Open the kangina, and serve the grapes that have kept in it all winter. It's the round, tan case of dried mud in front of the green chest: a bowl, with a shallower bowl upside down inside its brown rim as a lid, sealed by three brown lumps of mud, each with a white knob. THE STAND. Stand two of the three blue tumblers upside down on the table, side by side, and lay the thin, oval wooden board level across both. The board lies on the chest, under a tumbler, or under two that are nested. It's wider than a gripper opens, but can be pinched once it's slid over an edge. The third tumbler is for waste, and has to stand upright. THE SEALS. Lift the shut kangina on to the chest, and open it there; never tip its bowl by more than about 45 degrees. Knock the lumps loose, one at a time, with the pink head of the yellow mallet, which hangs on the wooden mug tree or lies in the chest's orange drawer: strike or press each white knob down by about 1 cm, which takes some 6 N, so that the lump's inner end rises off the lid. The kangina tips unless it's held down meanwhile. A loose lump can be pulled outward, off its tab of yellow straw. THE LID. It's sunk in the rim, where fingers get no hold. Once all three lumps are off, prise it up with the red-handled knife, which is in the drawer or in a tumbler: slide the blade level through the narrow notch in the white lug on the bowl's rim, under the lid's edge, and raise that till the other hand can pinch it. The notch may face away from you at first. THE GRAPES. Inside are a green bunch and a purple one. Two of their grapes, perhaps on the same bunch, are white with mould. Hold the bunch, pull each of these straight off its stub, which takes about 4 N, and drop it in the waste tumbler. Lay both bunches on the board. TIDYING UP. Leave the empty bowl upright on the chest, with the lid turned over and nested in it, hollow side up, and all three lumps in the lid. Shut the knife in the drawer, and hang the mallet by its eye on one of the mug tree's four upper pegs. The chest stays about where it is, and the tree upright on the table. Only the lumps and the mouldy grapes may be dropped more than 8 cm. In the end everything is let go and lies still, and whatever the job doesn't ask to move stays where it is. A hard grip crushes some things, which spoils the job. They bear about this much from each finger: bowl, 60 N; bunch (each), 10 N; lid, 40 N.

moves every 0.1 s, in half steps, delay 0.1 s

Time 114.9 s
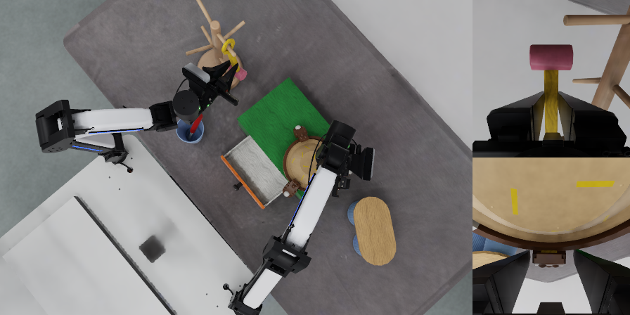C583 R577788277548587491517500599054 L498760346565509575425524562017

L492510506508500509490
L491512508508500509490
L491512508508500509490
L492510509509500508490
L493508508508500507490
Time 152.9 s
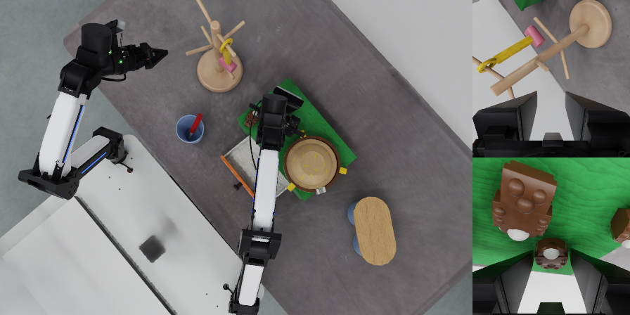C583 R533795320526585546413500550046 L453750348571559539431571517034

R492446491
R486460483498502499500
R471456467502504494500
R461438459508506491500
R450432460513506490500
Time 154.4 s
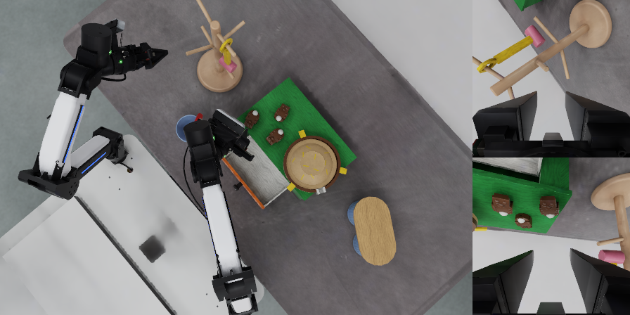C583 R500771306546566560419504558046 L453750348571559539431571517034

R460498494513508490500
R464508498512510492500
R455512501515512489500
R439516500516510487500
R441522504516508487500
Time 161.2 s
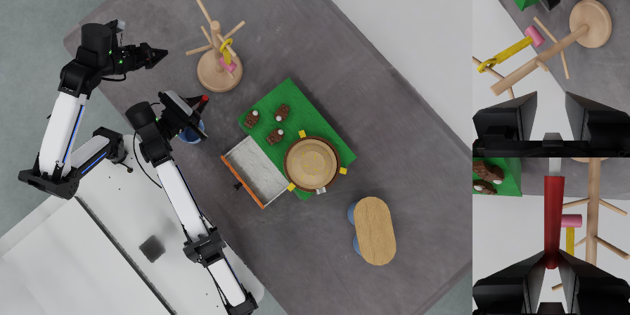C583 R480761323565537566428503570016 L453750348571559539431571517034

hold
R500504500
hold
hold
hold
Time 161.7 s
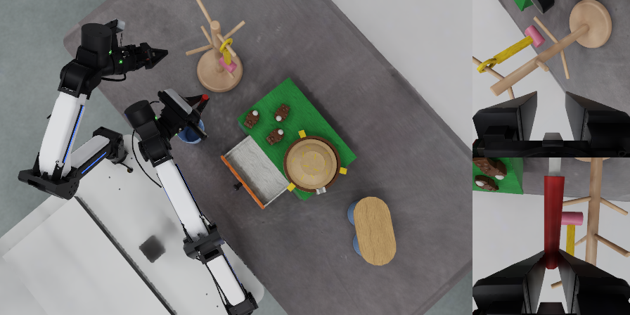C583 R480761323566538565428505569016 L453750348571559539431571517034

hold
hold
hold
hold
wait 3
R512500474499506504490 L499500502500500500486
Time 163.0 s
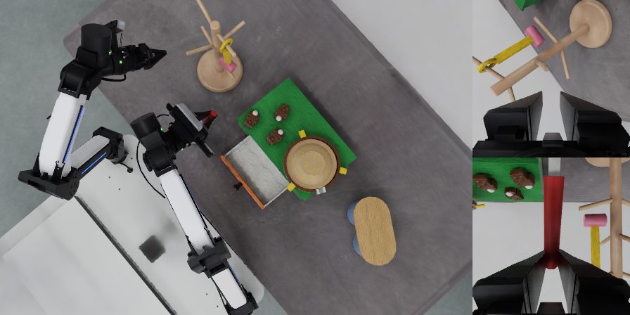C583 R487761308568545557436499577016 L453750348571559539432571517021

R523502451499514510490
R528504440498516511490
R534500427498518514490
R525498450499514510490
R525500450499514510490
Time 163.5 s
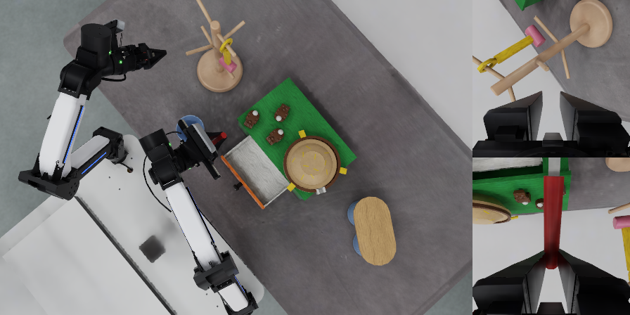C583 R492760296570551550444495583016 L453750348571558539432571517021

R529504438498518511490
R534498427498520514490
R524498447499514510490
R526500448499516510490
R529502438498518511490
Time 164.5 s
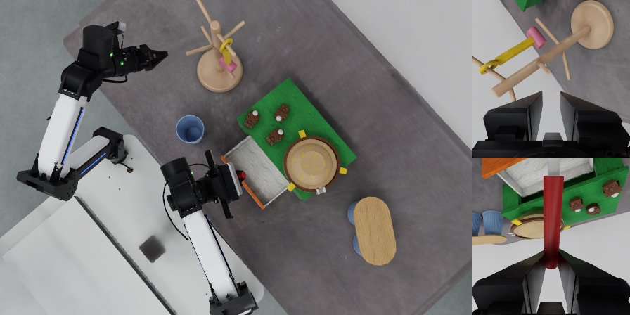C583 R505761270569565533469485594016 L455750346572558539433572517021

R541506440498524514490 L538504465495486490500
R540510445498524514490 L547504458495484488500
R540510447498524514490 L548504457493482486500
R526504464499516510490 L530500478495484490500
R526506464501516508490 L530502478495484490500
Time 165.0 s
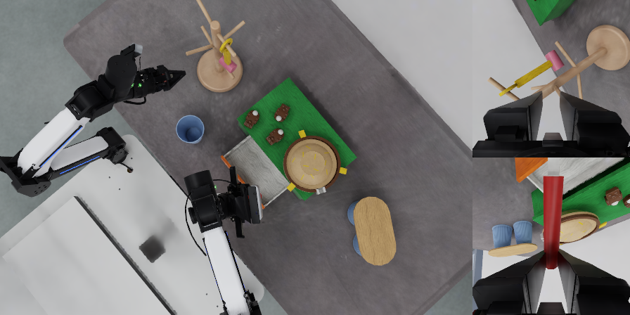C583 R514762258565573521489482598016 L466751335574554540438578511021

R531510458499518510490 L540504463495484488500
R538508453500522513490 L546506455495482485500
R525506468501516508490 L531500476496482489500
R525506468501516508490 L531504479496482489500
R530508462499520510490 L540506466495484488500
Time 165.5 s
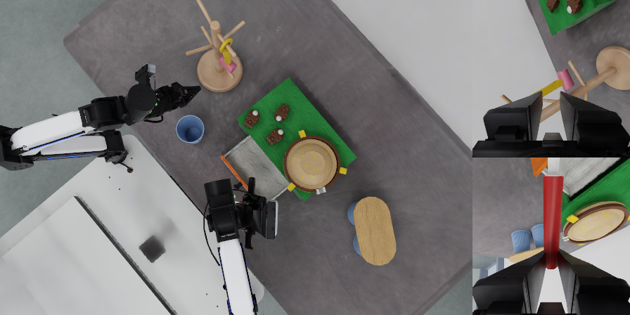C583 R521764250560579512506480598016 L476753325575548545445584502021

R536508455500524513490 L548510454493484486500
R523506467499516510490 L531504474496484489500
R523506467499516510490 L529506475496484489500
R529510464499518510490 L538508465496484489500
R537510458501522511490 L549514452495484488500
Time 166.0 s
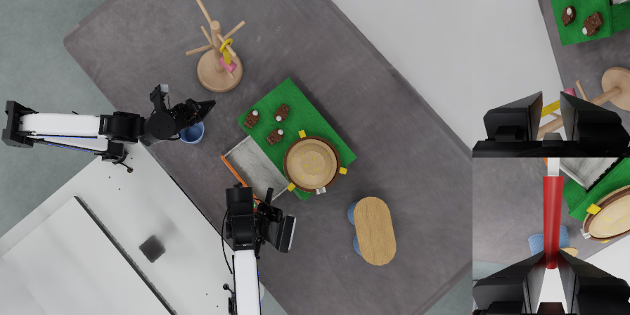C583 R528766243554584505522480595016 L486755315575544549452588495021

R522506471501514508490 L532506472498486490500
R522506474501514508490 L531502474496486489500
R528510471501518511490 L538504465496486486500
R534512466500522513490 L549512452495486485500
R522508477498514509490 L533504471496488489500
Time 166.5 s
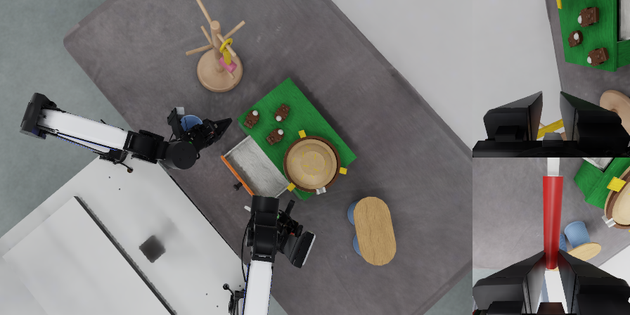C583 R535768235547588499540480590016 L496758305575539553461591488021

R521510481501514508490 L532502472496486489500
R528514479502518510490 L540506463496486489500
R534516476501522511490 L547516451495486488500
R522512484501514508490 L530508471498488490500
R522512487501514508490 L530508471498488490500
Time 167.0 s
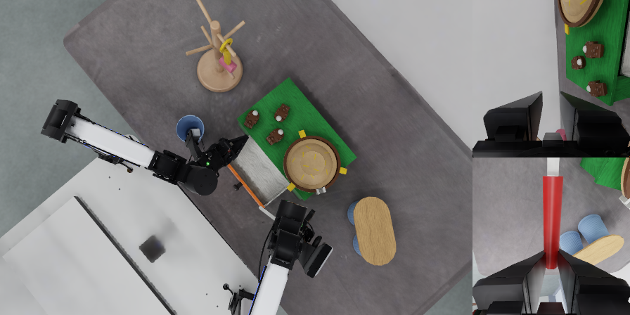C583 R542771231540592494555482582016 L506761295574535557470594481021

R529516485501520511490 L540510463498486487500
R536518483502524513490 L549520450496486486500
R522512490501514508490 L530512468498488490500
R521510491502514507490 L529512469498488490500
R527512487502518510490 L540514463498486490500
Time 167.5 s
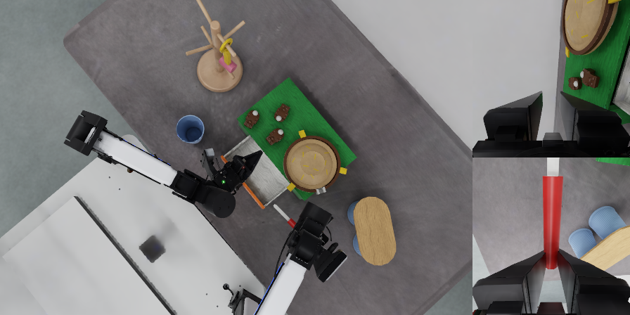C583 R549775228531594490568486572016 L516764286572530562481595476021

R536514486504524511490 L547526451498486490500
R522510493503514508490 L529518469500490494500
R521510491503514508490 L526518470501490493500
R528512489502520510490 L537520463499488492500
R534516485502524513490 L545530451498488490500
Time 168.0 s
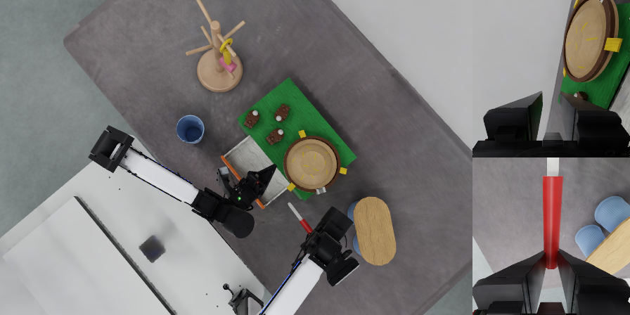C583 R557779226521597488580490559016 L527768275570526567493595470021

R521510491502516507490 L526522470501490496500
R525510490503518508490 L525520471501490496500
R532514488504524511490 L532520466501488493500
R530514486502524510490 L529524467501490496500
R525512490502522510490 L521522473503492497500
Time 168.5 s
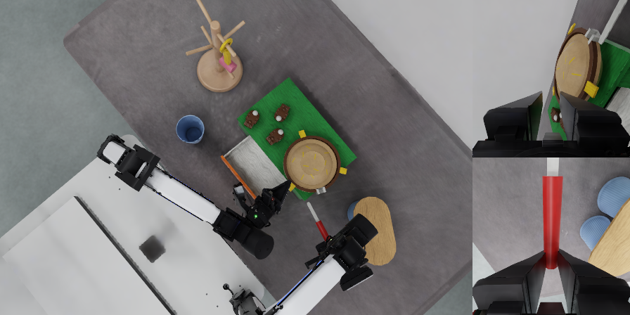C583 R565783224513598488589494545016 L535772267568524570502594466021

R523510491503520508490 L518516479503492497500
R516510490502516507490 L512516484504494498500
R510508498502512507490 L501514493506496502500
R509510502502512507490 L497508497507496504500
R504508501500508506490 L497506500507498504500
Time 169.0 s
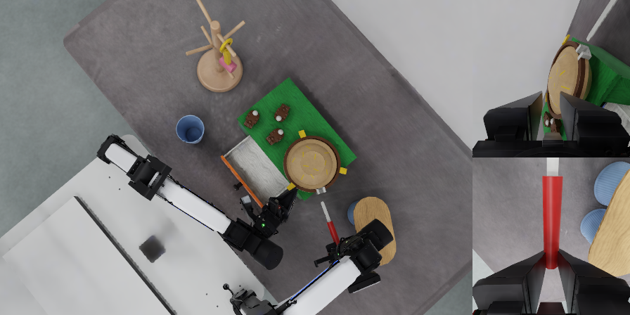C583 R570786223506599490594497534016 L539774262566522572507593465021

R499506504 L497510500506498505500
R495504509 L497510500506498505500
R494506510 L496508502506498505500
R492508512 L497508500
R494510510499504502490
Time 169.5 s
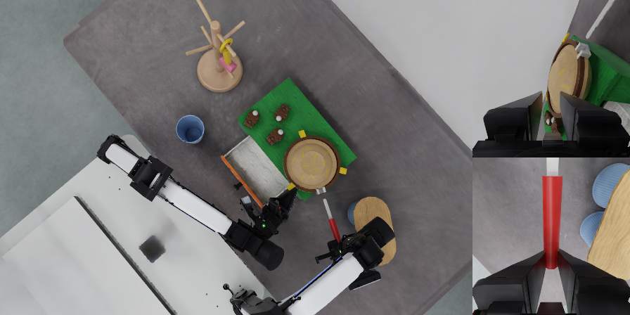C583 R570787225505599490595498532016 L539775263565522573506594466021

R493508505
R494504500
R494500498
R494500498
R494500498
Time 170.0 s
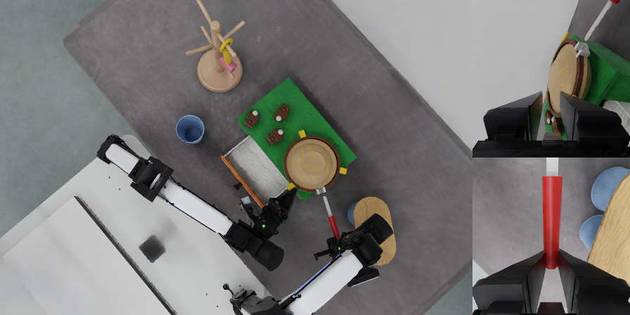C583 R570788226506599490595498530016 L539775263565521573506594467021

R494500498
R494500498
R496500499
hold
hold
hold
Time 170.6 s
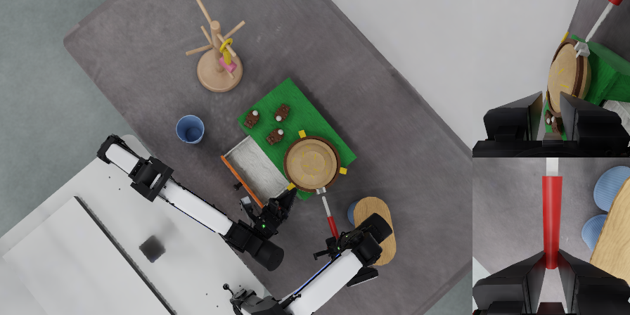C583 R569789226504599489595499530016 L539775263565521573506594467021

R496502507502498501490
R495504515503498503490
R496506517
R497506516
R498508514
R501510514
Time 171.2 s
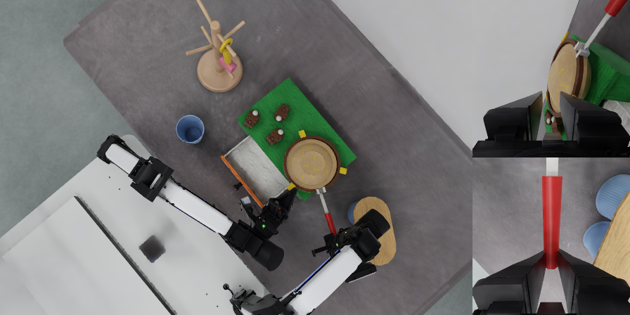C583 R568790228503599490595500531016 L539775263565521573506594467021

R501508508
R499506504
R497502510
R496502517
R495502522
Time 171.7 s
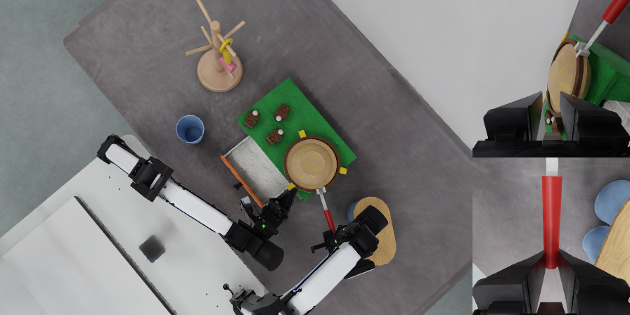C583 R567791231503600491595500531016 L539775263565521573506594467021

R495502522
R493500523
R495500522
R495500512
hold
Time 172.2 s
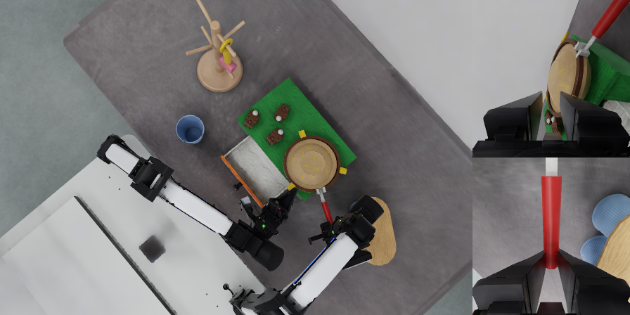C583 R566791236503600491595500531016 L539775263565521573506594467021

R500492500
R501484498
R501482498502500501490
R498486499
R497492500506498502490
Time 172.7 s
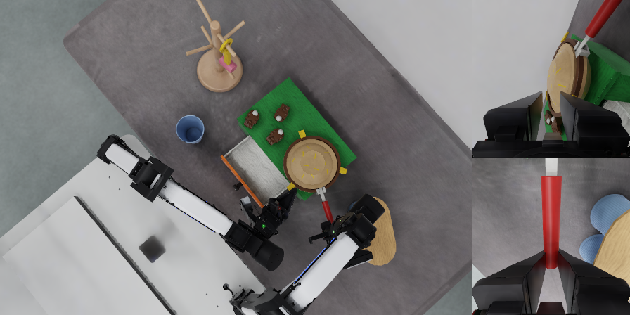C583 R566788236503600491595500531016 L539775263565521573506594467021

R499494502509498505490
R499496504510500503490
R499498504511500502490
R499496504511498502490
R500496506513498503490
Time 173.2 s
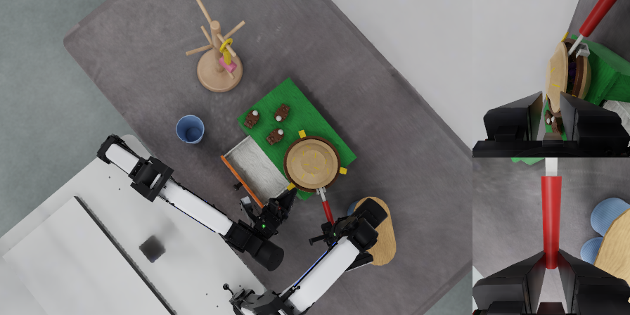C583 R566787237501600498595500530016 L539775263565521573506594467021

R499498507511498502490
R498498509511498502490
R499496510511498502490
R499496510513500503490
R499496510513500503490
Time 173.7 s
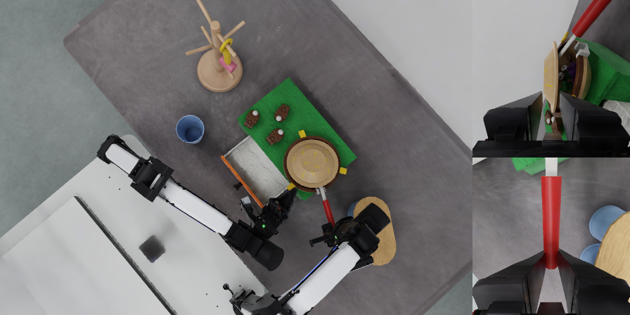C583 R565787238498600505595500531016 L539775263565521573506594467021

R498496509511498502490
R499496507507498501490
R502498504
hold
hold
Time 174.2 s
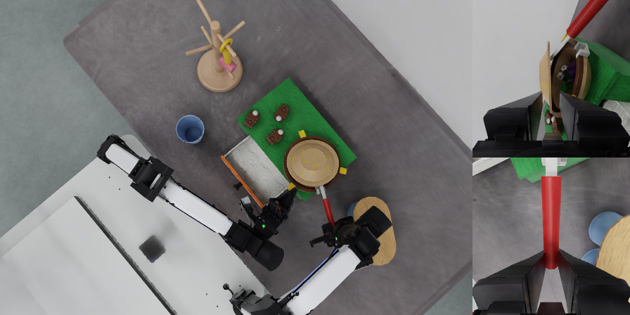C583 R565786239497599510595500531016 L539775263565521573506594467021

hold
hold
L506498511497500500500
L514498520496500502500
L514498517
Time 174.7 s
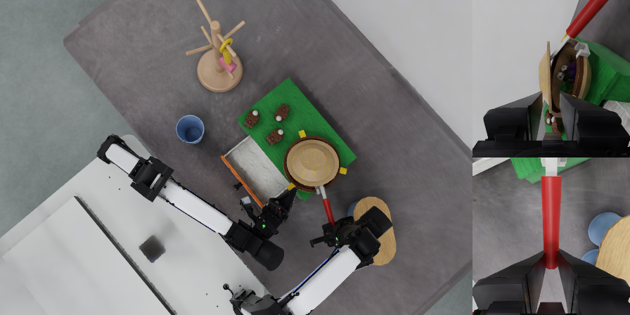C583 R565786239497599510595500531016 L540775263565522573506594467021

L515500516
L514500515
L514500512
L509502508
L509500508
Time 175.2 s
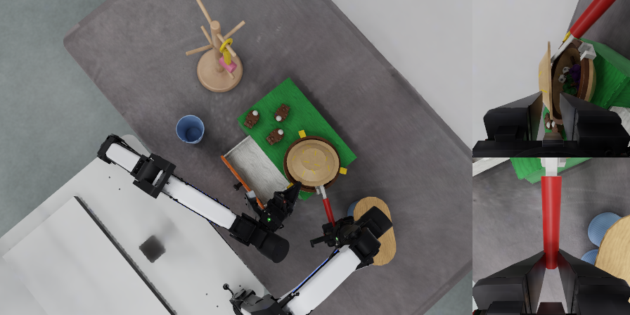C583 R565786239497599510595500531016 L542776267564523574506594466021

L509502508
L511504512
L509504511
L508502507
hold
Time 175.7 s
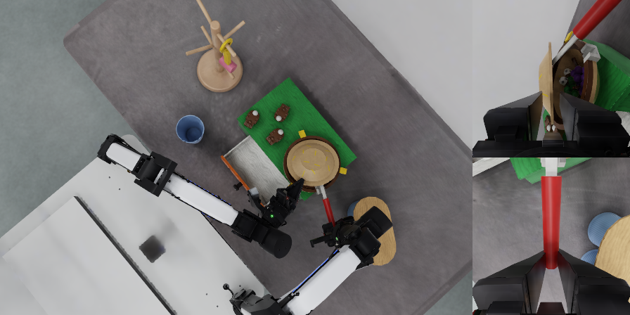C583 R565786239497599510595500531016 L544776269564523574506594466021

hold
hold
L502502501497502503480
L502500501499502502480
L500500500497502500493
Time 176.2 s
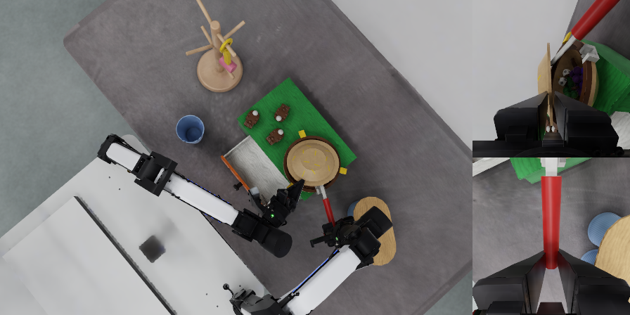C583 R565786239497599510595500531016 L544776269564523573505594466006

hold
hold
hold
hold
hold
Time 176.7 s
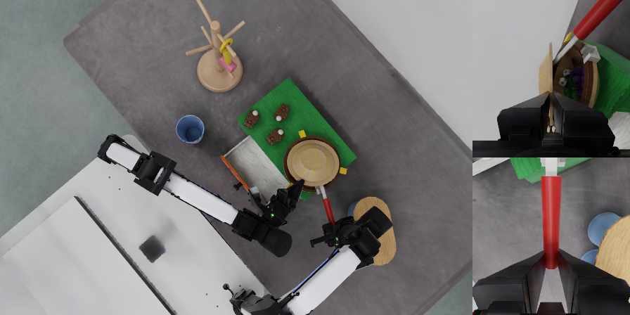C583 R565786239497599510595500531016 L544776269565524573505594465004

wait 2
L500482500
L499462502
L499450502
L497442503503496497498
L497458503504496495498
L496478505504496495498
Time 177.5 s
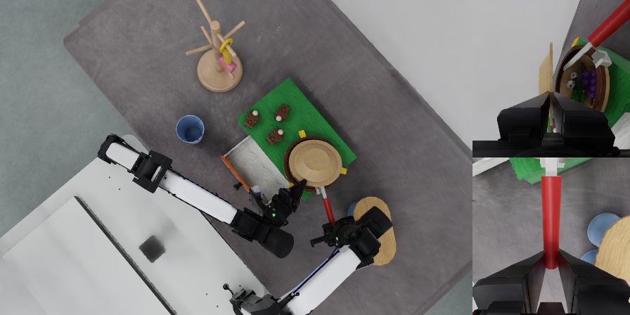C583 R565786239497599511595500531016 L545770269566526571503593463004

L496488505504496498497
L496486505504496498497
L496486505504496495497
L497486503502496494497
L497488503503496497497
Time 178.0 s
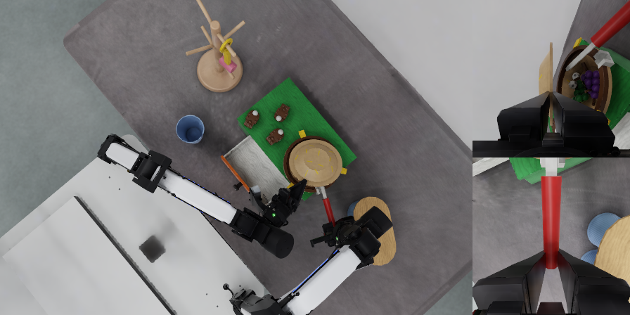C583 R565786239497599511595500531016 L545769269565526571503593464004

L496490502
L499496502
hold
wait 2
R505506478 L500486503
R512510458 L499472507
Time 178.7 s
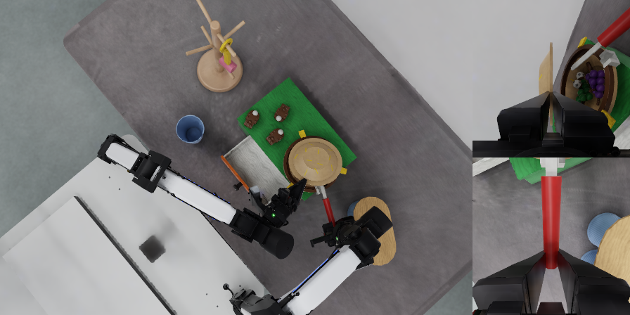C583 R565786239497599511595500531016 L544767269565524572504593465004

R510510461500496500490 L500476524502506504497
R503508479500490500490 L500482540501510508497
R494506498500484500490 L504484556501518511497
R489504504500480500490 L505488568501522514497
R489504506502482501490 L507488562500522513497
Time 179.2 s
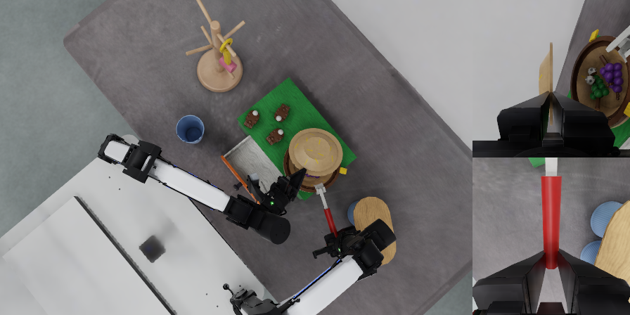C583 R566787233496599510593500537016 L544763279568528567496594465004

R485504508502478501490 L507486559500524513497
R480504511502474501490 L506490561501526514497
R478504513500470500490 L506488566501526514497
R485502508500480500490 L506490542501520508497
R485502505500480500490 L503490542501520511497
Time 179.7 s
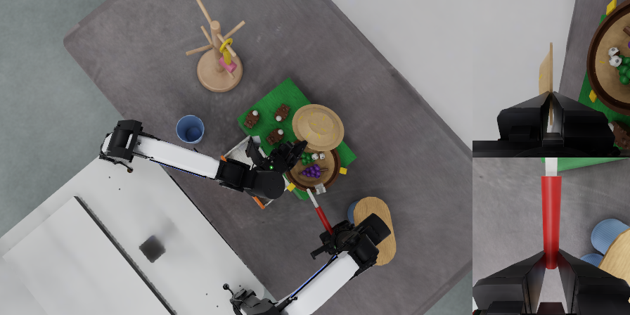C583 R563787235496599510586499551016 L544760295574535558483593466004

R482502508500476500490 L504492548500524513497
R478502510500472500490 L502488565501526514497
R485504505500480500490 L501492548502518510497
R486502504499478502490 L502494541501520511497
R485502508500474500490 L503492545500526513497
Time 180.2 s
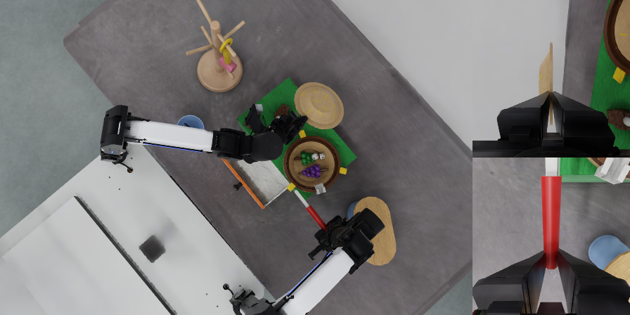C583 R560787237494599509576498565016 L544758308577543547468590470004

R482502511500470500490 L502484568500526513497
R488502508500480500490 L502480547500518506497
R489500506500480500490 L503484539501520508497
R487500510500476500490 L503484545499526510497
R482500511500470500490 L504484569501526511497
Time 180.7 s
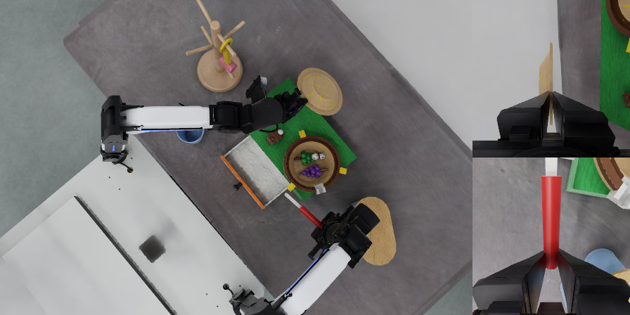C583 R556787239493599509562498578016 L544755323579550535457587474004

R489500506500480500490 L502494544502518510497
R488500508500476500490 L504496535501520511497
R484500513501468498490 L506492542499526510497
R485500511501472498490 L502492547499520507497
R485498511501468498490 L500494540501516508497
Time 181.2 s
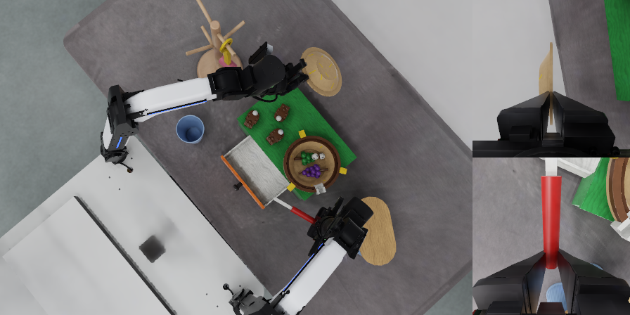C583 R552787242492599508544497590016 L544753339578557527447582480004

R480498514500462497490 L505494525499520507497
R477498517500456497490 L504496514535540514497
R477498517501454498490 L502500504572558520497
R478498516501454498490 L504498495591572523497
R476498516500454497490 L507494495597576523497
